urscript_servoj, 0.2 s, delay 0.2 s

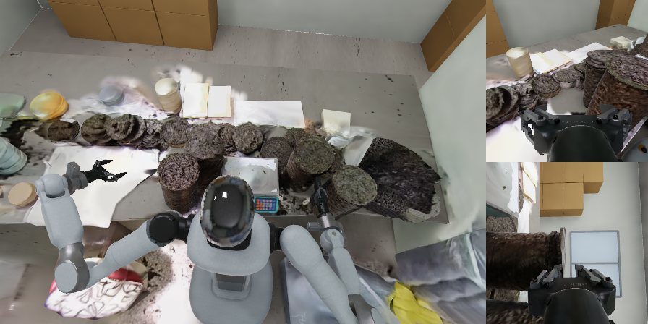R joints 34 -46 -113 130 -41 3 24, 350 -369 396, 98 18 -6, 6 0 100, 27. L joints 136 -39 -112 -92 -39 23 77, 299 573 426, 68 -42 -60, -51 -86 1, 102. Camera -192 -43 1540, 46 3 -89, 11 -99 2
servoj([0.5923, -0.7968, -1.9701, 2.2641, -0.7183, 0.0605, 0.4171]) # right
rq_move(188) # right
servoj([2.3769, -0.6864, -1.9618, -1.6111, -0.6833, 0.4023, 1.3450]) # left
rq_move(0) # left

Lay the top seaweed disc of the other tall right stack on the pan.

servoj([0.6456, -0.7965, -2.0716, 2.2207, -0.7670, 0.0257, 0.4915]) # right
rq_move(191) # right
